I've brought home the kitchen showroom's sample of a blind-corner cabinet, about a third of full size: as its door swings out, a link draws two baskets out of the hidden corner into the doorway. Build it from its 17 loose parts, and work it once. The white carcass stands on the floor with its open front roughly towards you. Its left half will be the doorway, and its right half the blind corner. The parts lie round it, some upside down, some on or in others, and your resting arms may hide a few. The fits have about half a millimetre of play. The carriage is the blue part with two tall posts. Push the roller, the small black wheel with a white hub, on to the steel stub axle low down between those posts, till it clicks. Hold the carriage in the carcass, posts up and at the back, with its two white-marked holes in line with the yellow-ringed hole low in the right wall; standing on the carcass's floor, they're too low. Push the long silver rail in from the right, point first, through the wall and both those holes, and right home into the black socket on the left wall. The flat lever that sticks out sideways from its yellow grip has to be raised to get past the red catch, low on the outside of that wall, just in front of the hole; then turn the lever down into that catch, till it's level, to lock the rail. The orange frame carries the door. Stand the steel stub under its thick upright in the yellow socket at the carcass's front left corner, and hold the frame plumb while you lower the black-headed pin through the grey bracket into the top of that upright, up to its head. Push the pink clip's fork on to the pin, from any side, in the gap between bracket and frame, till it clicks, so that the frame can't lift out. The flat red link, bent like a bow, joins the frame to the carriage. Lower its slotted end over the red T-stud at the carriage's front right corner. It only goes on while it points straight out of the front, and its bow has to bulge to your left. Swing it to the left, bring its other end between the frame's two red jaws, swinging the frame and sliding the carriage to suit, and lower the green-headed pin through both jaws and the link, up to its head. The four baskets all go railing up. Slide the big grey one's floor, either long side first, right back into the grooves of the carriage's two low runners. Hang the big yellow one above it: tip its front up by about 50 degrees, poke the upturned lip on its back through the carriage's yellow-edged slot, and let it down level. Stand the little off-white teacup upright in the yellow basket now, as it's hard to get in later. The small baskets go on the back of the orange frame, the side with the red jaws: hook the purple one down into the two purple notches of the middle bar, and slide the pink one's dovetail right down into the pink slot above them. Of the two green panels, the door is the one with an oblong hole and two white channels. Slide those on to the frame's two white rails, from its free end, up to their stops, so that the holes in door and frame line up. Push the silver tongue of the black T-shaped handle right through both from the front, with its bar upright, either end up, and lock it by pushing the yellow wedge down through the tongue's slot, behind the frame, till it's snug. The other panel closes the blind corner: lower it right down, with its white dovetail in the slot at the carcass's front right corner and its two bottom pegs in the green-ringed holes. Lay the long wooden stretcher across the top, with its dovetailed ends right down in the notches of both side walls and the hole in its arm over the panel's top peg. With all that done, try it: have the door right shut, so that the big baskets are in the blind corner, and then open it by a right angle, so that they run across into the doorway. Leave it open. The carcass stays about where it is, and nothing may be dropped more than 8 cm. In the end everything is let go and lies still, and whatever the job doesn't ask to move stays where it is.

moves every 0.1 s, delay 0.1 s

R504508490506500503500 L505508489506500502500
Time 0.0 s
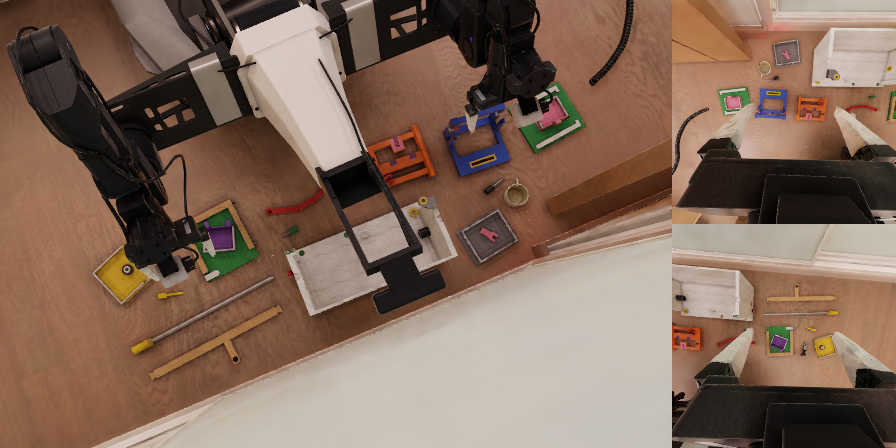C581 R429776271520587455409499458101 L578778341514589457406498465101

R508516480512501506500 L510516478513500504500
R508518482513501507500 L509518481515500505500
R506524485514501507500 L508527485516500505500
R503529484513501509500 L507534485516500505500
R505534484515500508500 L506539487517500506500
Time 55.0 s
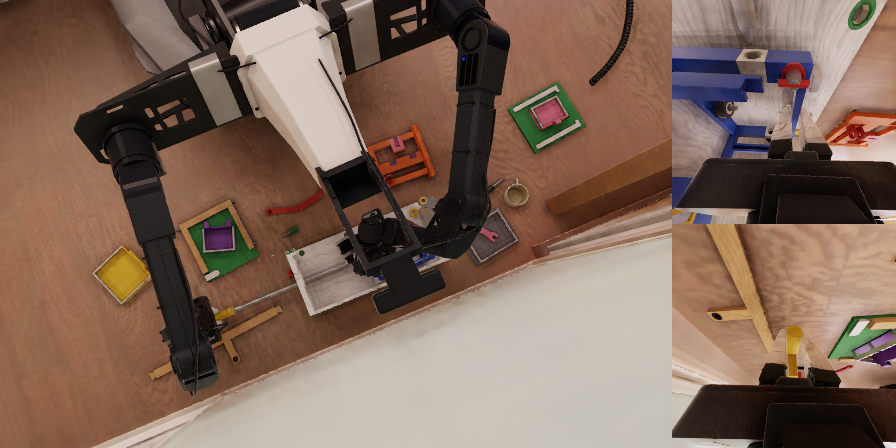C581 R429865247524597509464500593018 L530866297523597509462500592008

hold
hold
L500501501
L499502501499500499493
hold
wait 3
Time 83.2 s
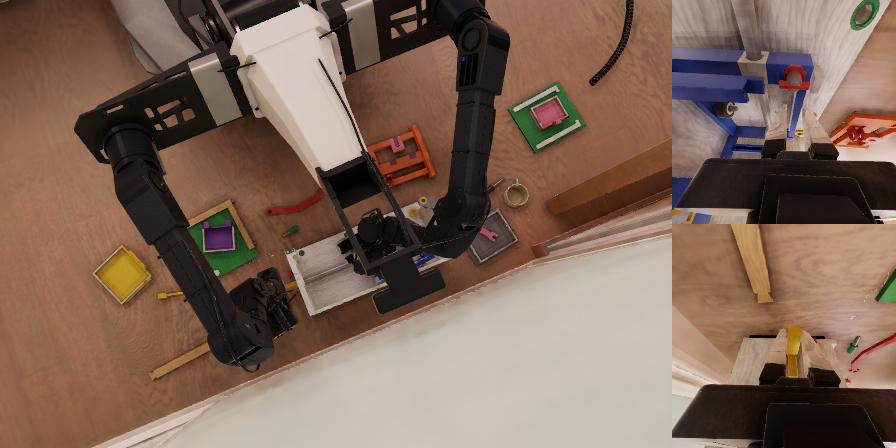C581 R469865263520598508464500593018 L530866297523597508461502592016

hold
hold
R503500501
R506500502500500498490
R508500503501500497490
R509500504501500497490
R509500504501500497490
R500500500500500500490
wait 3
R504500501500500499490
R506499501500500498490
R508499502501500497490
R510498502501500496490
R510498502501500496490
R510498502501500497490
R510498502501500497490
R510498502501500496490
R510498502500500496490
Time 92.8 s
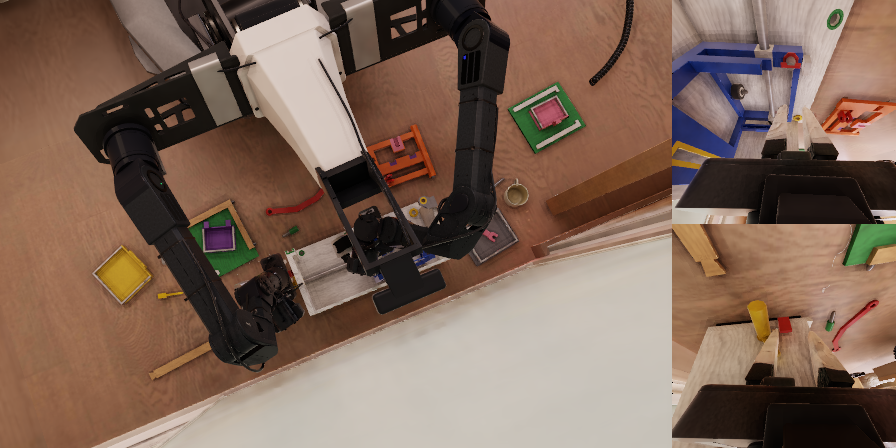C581 R471860275521594527463482591035 L528855297523597508462501592016

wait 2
R500503499
R500506499
R500506500
R500500500
hold
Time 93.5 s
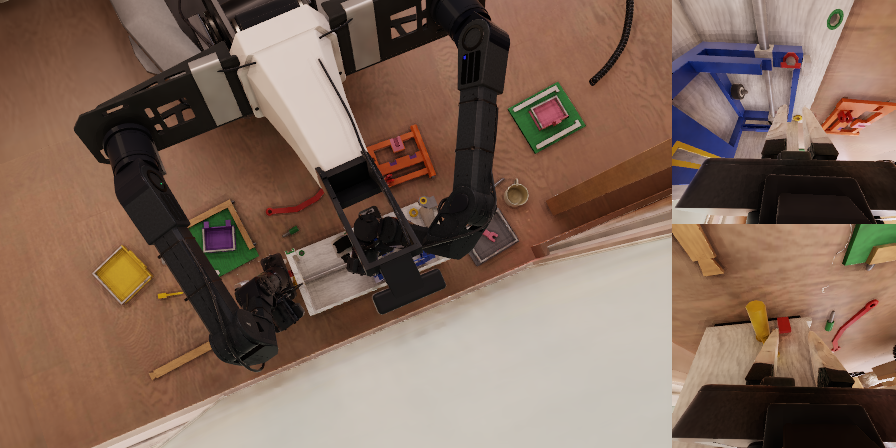C581 R471861275521594527463482591035 L528855297523597508462501592016

R499500500
hold
hold
R497489497
R494478495
R492470492
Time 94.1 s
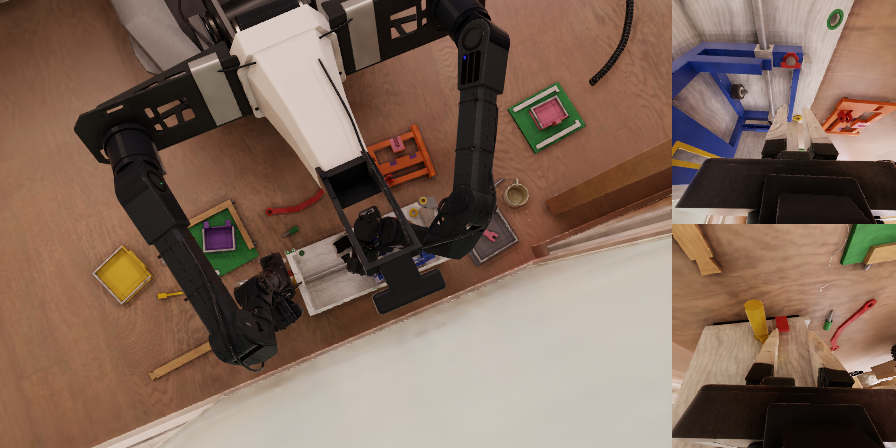C581 R471859275522594528463482591035 L528855297523597508462501592016

R492469488
R495480491
R498491494
R499497497
R498498500
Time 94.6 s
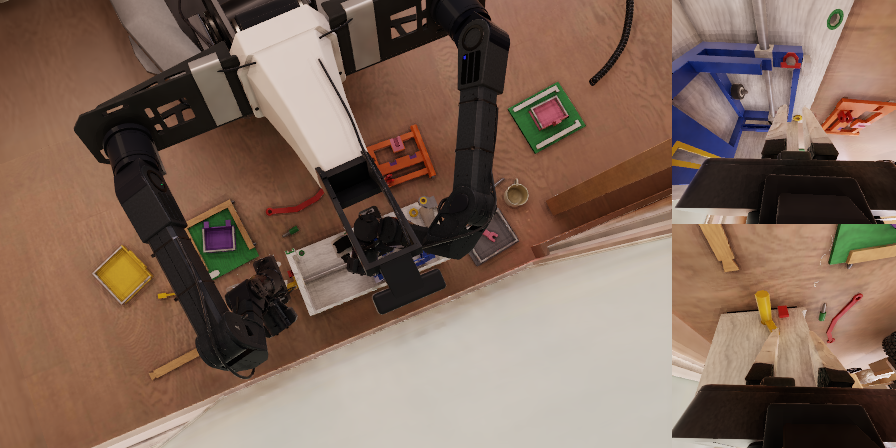C581 R469850273522594527463483591035 L528855297523597508462501592016

R498499500
hold
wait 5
R506501492504500502500
R511502487507501503500
R515502480505502502500
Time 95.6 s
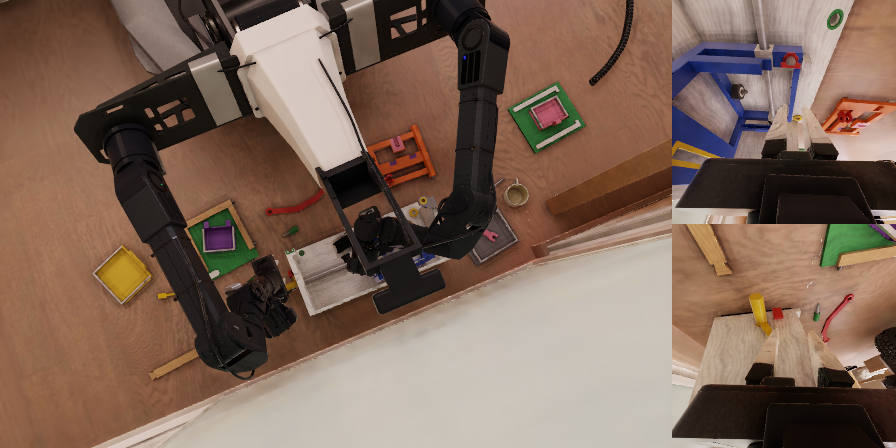C581 R469850272519593533463476590035 L528855297523597508462501592016

R511501485
R508503492503501500500
R508505497503501501500
R508507497502501501500
R506506500
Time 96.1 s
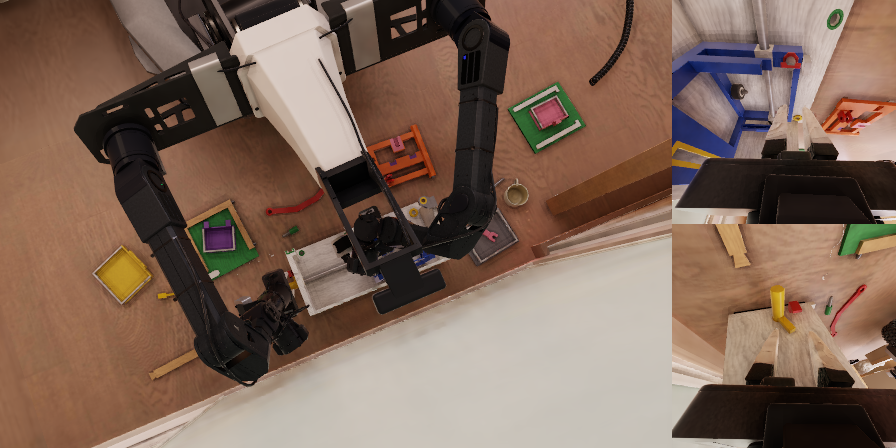C581 R473851267519592536464472589035 L528855297523597508462501592016

R504507502
R505507503
R505508505
R504506505
R502504504
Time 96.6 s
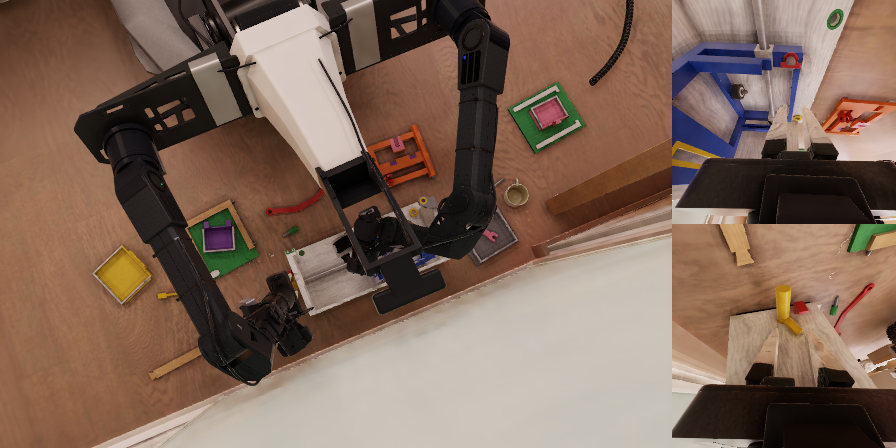C581 R475853266519591536465472589035 L528855297523597508462501592016

R501503503
R501502503
R501502503
R501501502
hold
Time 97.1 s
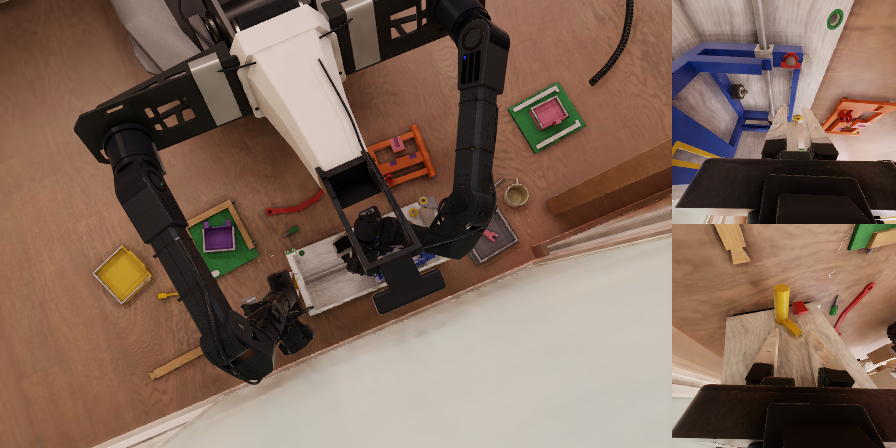C581 R475854267518591537465471589035 L528855297523597508462501592016

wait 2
R500501505501499500500
R500502509
R497504512
R495505513
R496503511
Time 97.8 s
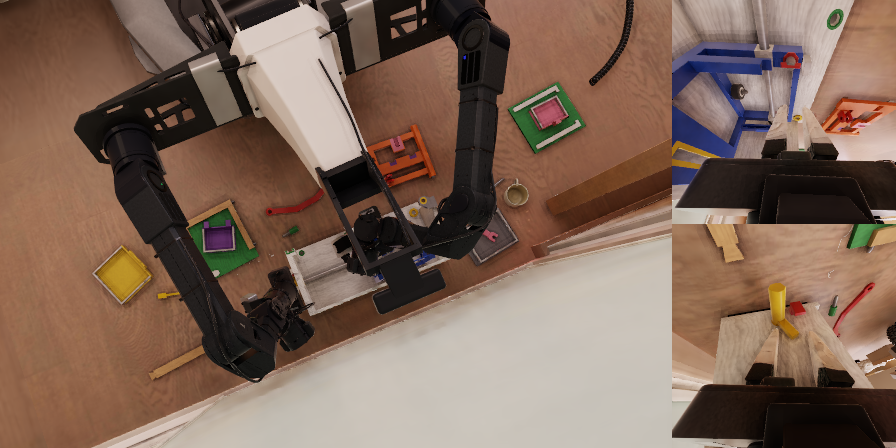C581 R475855269518591537465471589035 L528855297523597508462501592016

R496503510
R497504508
R496504509
R497503507
R498503505
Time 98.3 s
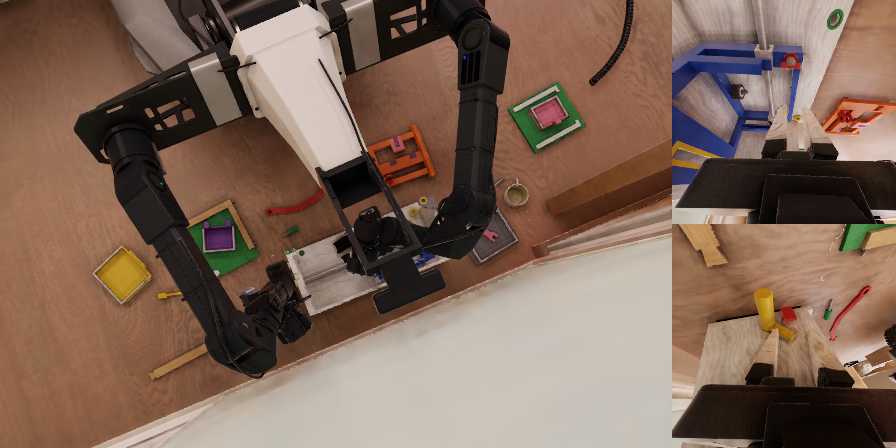C581 R474857273518591537464471589035 L528855297523597508462501592016

R499505504
R499507504
R498506504
R499504502
hold
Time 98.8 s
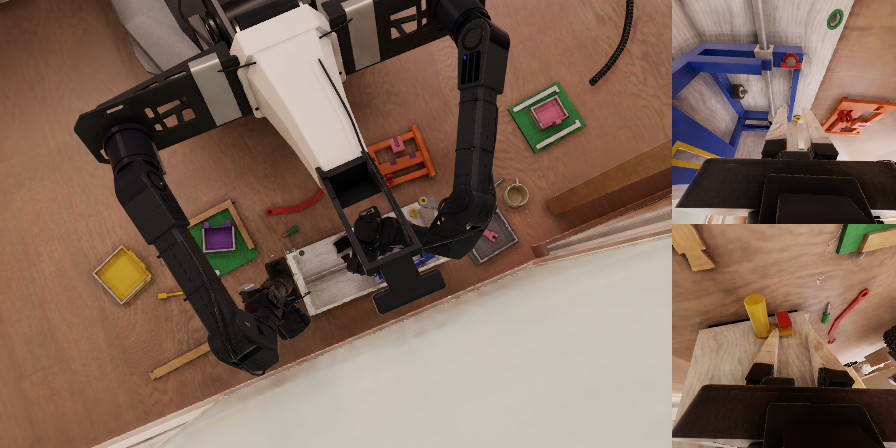C581 R473859275517591538464470589035 L528855297523597508462501592016

hold
hold
hold
R500503499
R500506499499500499500
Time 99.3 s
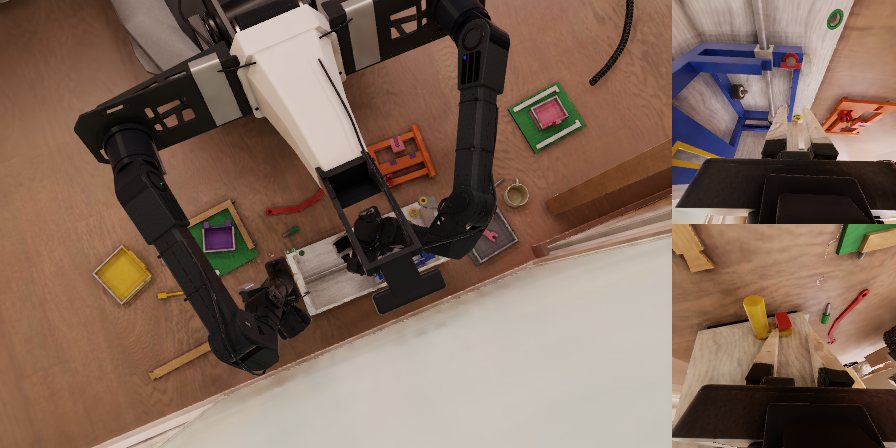C581 R473860275517591538464470589035 L528855297523597508462501592016

R500505500
R500505500
R500500500
R500500500
R500499500
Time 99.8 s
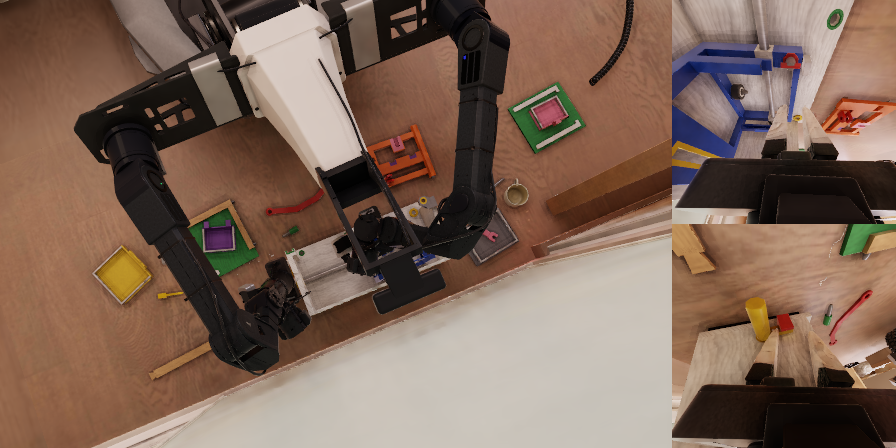C581 R473861275518591537464471589035 L528855297523597508462501592016

R499498500
R500499500
R497488497
R493477495501500500500
R491469492
R491469489
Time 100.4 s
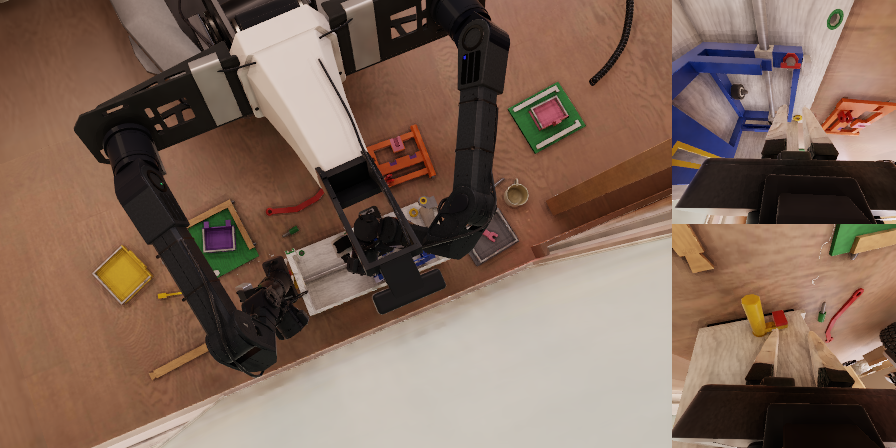C581 R471856275518591538464470588035 L528855297523597508462501592016

R494480492
R498490495
R499497498
R499498500
R499498500
